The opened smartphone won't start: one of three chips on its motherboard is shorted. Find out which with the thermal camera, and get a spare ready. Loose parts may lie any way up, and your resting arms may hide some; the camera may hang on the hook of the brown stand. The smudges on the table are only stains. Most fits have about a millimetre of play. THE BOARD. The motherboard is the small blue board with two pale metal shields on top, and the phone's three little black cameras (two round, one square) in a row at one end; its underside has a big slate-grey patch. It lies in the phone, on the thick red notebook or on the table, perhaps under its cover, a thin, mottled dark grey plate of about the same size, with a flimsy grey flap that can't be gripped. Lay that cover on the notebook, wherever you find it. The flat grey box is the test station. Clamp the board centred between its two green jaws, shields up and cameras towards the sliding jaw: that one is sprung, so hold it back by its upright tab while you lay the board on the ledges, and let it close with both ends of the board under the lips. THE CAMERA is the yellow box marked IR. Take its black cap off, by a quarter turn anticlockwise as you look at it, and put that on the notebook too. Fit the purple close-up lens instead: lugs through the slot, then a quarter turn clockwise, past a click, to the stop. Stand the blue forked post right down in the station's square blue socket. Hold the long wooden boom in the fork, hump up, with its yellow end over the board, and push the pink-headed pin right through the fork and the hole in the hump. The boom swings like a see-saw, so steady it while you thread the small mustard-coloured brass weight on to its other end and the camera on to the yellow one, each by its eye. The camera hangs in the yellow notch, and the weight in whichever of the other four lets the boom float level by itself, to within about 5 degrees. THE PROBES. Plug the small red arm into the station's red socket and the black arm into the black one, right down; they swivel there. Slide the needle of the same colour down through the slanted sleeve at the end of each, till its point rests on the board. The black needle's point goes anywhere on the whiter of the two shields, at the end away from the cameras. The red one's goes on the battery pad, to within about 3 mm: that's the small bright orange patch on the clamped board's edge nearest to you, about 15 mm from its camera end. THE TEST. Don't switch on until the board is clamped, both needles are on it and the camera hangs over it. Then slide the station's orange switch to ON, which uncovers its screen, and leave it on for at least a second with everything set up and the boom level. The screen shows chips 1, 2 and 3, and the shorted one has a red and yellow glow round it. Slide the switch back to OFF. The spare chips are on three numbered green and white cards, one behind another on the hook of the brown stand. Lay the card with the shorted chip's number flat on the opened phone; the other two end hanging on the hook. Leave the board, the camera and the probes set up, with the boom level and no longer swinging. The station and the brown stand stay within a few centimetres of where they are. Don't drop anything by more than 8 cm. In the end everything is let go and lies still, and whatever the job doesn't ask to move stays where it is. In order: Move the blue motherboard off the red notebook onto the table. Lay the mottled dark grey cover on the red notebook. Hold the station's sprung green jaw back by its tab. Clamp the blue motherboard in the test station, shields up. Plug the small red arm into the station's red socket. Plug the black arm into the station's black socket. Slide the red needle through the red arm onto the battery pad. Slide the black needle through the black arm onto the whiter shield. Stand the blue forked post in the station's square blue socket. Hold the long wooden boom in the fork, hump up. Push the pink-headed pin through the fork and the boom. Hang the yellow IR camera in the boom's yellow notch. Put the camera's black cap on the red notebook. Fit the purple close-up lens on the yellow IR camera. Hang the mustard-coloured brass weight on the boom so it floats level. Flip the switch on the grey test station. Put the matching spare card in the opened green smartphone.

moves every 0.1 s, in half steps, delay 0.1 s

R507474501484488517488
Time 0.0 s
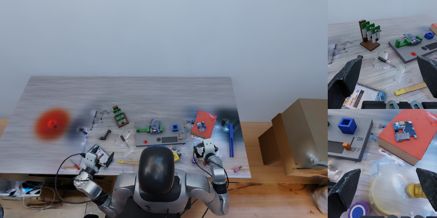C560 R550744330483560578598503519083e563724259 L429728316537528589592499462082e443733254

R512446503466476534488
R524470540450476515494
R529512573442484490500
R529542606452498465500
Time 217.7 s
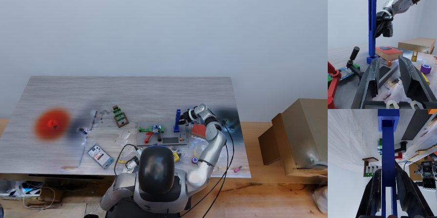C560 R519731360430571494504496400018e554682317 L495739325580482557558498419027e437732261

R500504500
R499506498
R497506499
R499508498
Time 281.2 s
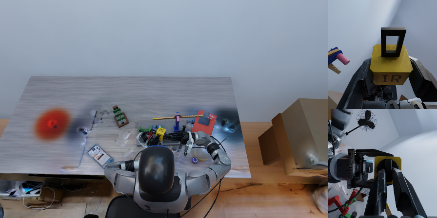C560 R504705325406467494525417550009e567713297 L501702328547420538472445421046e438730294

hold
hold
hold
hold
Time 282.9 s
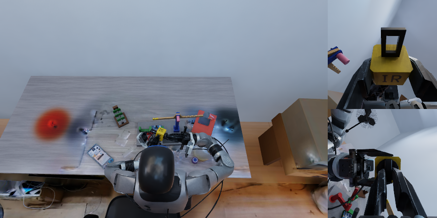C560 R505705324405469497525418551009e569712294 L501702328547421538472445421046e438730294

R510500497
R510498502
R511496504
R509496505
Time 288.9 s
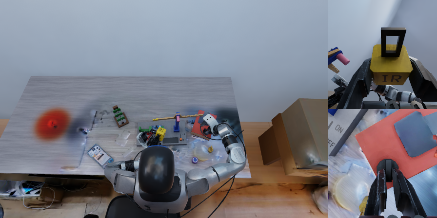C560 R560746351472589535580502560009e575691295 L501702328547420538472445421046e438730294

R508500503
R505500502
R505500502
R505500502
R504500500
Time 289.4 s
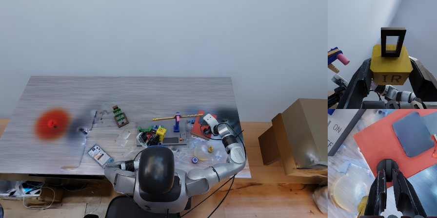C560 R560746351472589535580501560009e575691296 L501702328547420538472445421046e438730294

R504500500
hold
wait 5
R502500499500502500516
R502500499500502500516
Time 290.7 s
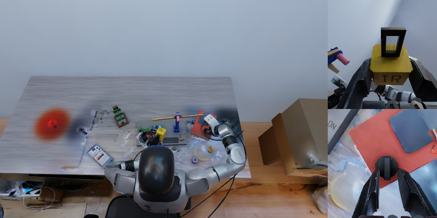C560 R562747351475590535581500559023e575691295 L501702328547420538472445421046e438730294

R493494503
R493494503
R493494503
R493494503
R493494503
R493494503
R493494503
R493494503
R493494503
R495496503
R496498502
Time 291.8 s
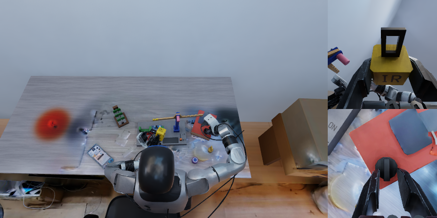C560 R561747351474590536581499559023e575691295 L501702328547420538472445421046e438730294

hold
hold
R498498501
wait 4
R504480494
R509464487
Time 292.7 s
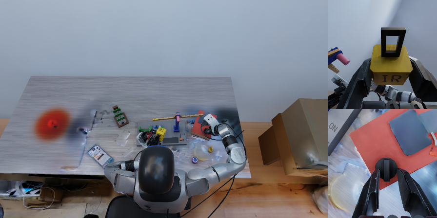C560 R562746351474589537581499559023e575691295 L501702328547420538472445421046e438730294

R514454482
R507454479
R482482449496472495531
R455512417493444490531
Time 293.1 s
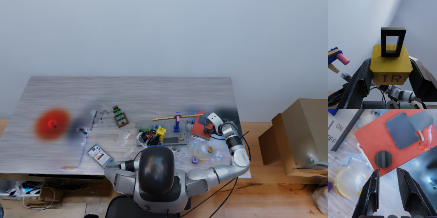C560 R564738347474590536579498561036e577685290 L501702328547420538472445421046e438730294

R435532398493422486517
R432538393492418484500
R432538393493416486500
R434538392493418486500
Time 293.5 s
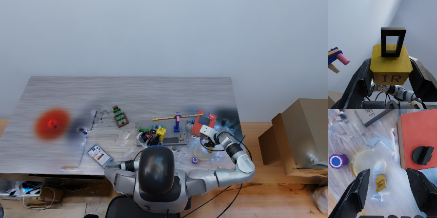C560 R555742331469593521549496587053e578681284 L501702328547420538472445421046e438730294

R436538391493418486500
R439538387492418484500
R461526423495446489500
R483514461497474495500
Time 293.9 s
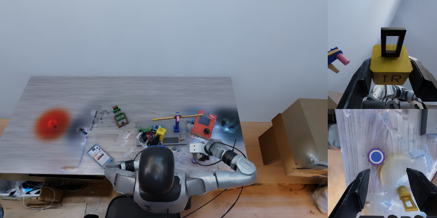C560 R545747313471596504503497600053e578679281 L501702328547420538472445421046e438730294

R499510485496494497500
R503508488
R501508488
R501508488
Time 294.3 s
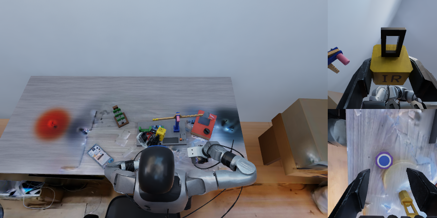C560 R544748311472596503496496600053e578679281 L501702328547420538472445421046e438730294

R501508488
R502508490
R501508488
R501508488
R501508488
R501508488
R501508488
R501506493
R500504496
R498502496
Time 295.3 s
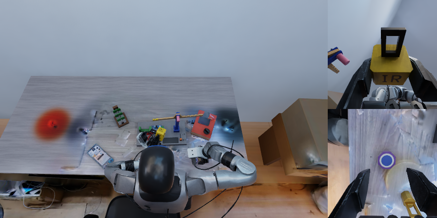C560 R544748310472596501496498600053e578680281 L501702328547420538472445421046e438730294

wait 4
R497514499
R493526499
R494532501
R499528503
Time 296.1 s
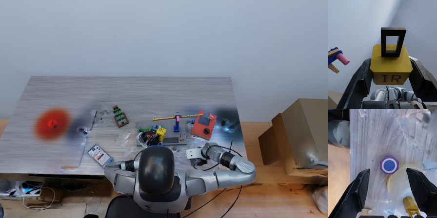C560 R542751309471596499495499600053e578682282 L501702328547420538472445421046e438730294

R502522504
R503514505
R502512504
R501514502
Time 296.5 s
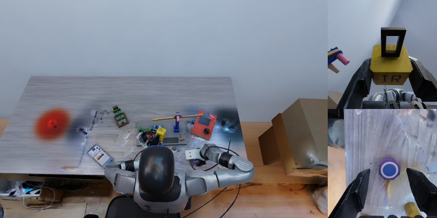C560 R542755309472596500495499600053e579685284 L501702328547420538472445421046e438730294

R499516503
R499518503
R501514502
R503506501
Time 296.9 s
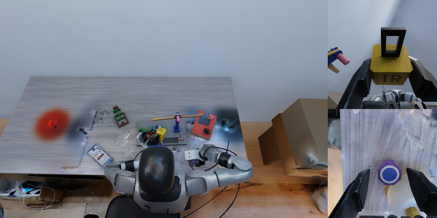C560 R541757309472596500495499600053e579687285 L501702328547420538472445421046e438730294

R504502503
hold
hold
R501500502502500499460
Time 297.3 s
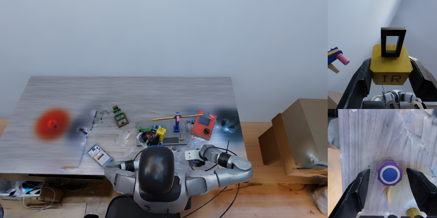C560 R542758309472596500496499600053e579687285 L501702328547420538472445421046e438730294

R501500502502500499460
R501500502502500499461
R500500500500500500469
R500500500500500500469
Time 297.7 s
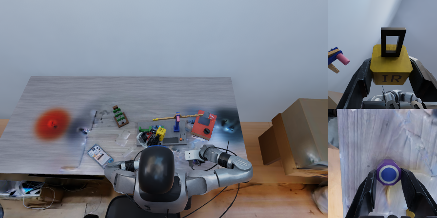C560 R542758309472596501496498600032e579687285 L501702328547420538472445421046e438730294

R500500500500500500469
R500482500
R500466500
R498452501
R493448499 Le502510481
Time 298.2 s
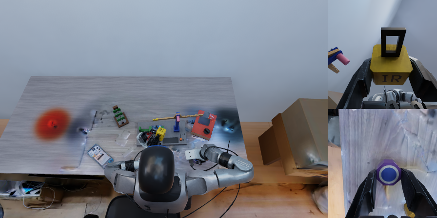C560 R543753310474596502496497600032e578683283 L501702328547420538472445421046e439730294

R479446503520486515490 Le504514476
R464444509542470526490
R452442512557458535490 L500496500
R442440517561452539490
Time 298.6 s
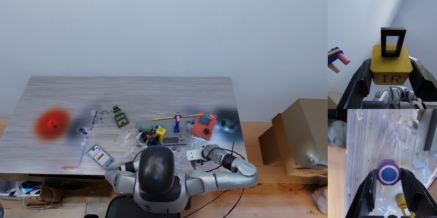C560 R541746310466593513488482598032e577676278 L501702328547420539472445421046e439732291

R444440512559452538490 Le506512479
R449442509559454538490 Le507514474
R457442508559456536490
R457444503557456535490 L502494499
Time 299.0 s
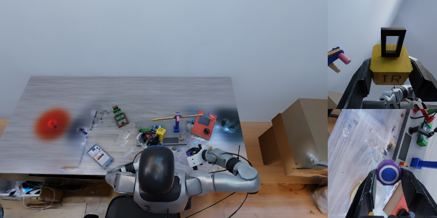C560 R532736313440573533472443577032e575669273 L501703328546420539471445422046e440733288

R461444503556458533490
R463444507558458532490
R463444507558458532490 Le509510482
R465444506558458532490 Le509512478
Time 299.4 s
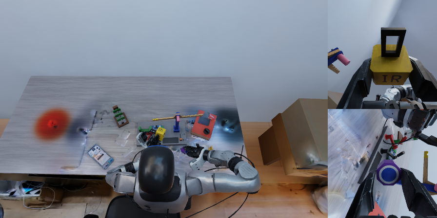C560 R524726315416541535472412538032e576672275 L501703328547421539472445421046e440733288

R466444508558460532490
R467444509560460533490
R468442511560460533490
R469442513562460532490
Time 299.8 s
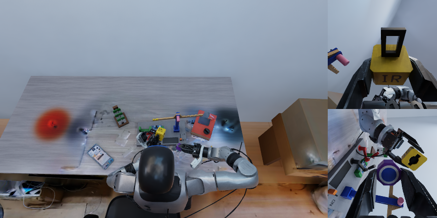C560 R518718317404514523486401503032e578677279 L501702328547420538472446421046e441735285

R483462511540476518490 Le507506488
R495482509519492506490 Le507506488
R503492505505500502490
R501492506
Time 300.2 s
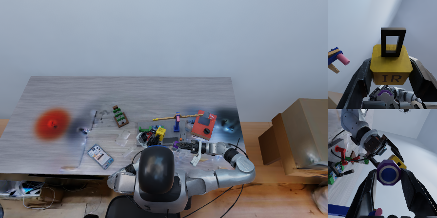C560 R515713318401500510498402482032e578682283 L501702328547420538472445421046e442735284

R501492506
R501494506
R501494506
R501494506
R501494506
R501494506
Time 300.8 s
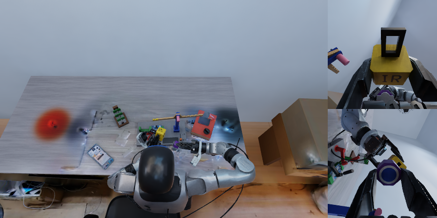C560 R515713318401500510498402481032e578682283 L501702328547420538472446421046e442735284

R500494504
R499494503
R501496502
R501496502
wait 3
R490474516498504501490
R481452529
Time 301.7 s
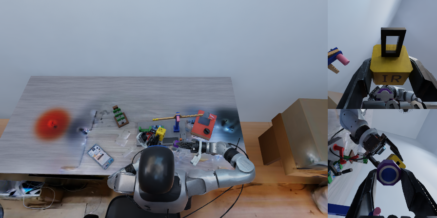C560 R515711319401499511498402480032e578682283 L501702328547420538472446421046e442735284

R479460526
R483482515
R486498507
R486498507
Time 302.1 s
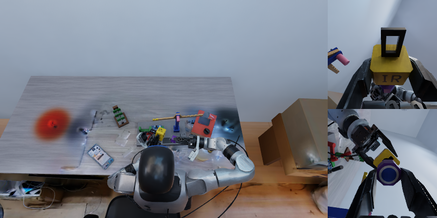C560 R512707322401500512498402481032e578681285 L501702328547420538472446421046e442735284

R484498508
R484498508
R489498505
R494498501
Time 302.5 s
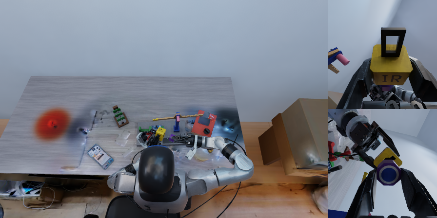C560 R510707324401500513498402481032e578683286 L501702328547420538472446421046e442735284

hold
hold
hold
hold
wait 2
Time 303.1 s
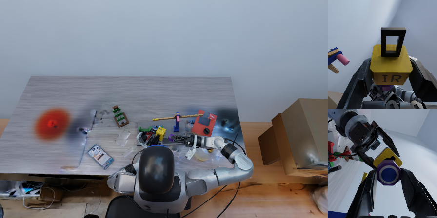C560 R509707324401500513498402481032e578683287 L501702328547420538472446421046e442735284

hold
R495498503
R488498503
R488498503499498498490
R488500503
R487500504498496496490
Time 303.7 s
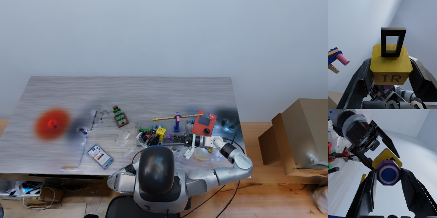C560 R507706324401500512498402481032e578684288 L501702328547420538472446421046e442735284

R489502505
R495502504
R500502504
hold
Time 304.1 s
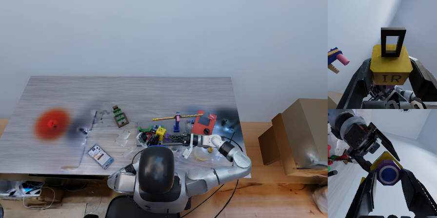C560 R505706324400501509497402482032e577685289 L501702328547420538472446421046e442735284

hold
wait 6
R503500501
R504500503
hold
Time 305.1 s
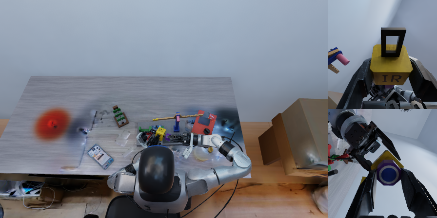C560 R505706325401502510497402482032e577685289 L501702328547420538472446421046e442735284

hold
hold
hold
hold
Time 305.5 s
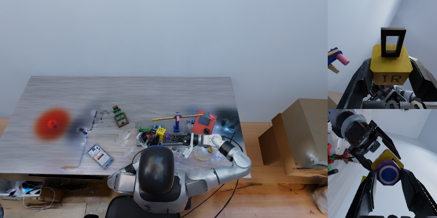C560 R506706325401501510497402482032e577685290 L501702328547420538472446421046e442735284

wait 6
R498500501500502500490
hold
R496500502
R496502502
R496500500
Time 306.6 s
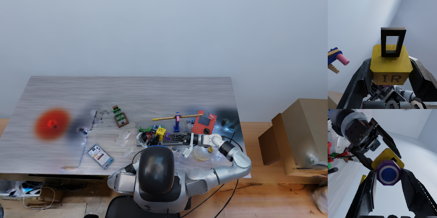C560 R506706326401502511496402481032e577685290 L501702328547420538472446421046e442735284

R494500501
R495498503
R494498501
R496498502
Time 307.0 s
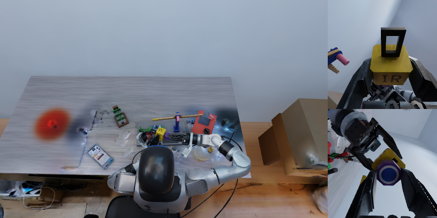C560 R505706326401502511496402481032e577685290 L501702328547420538472446421046e442735284

R496498502
R495498503
R495498503
R493498503
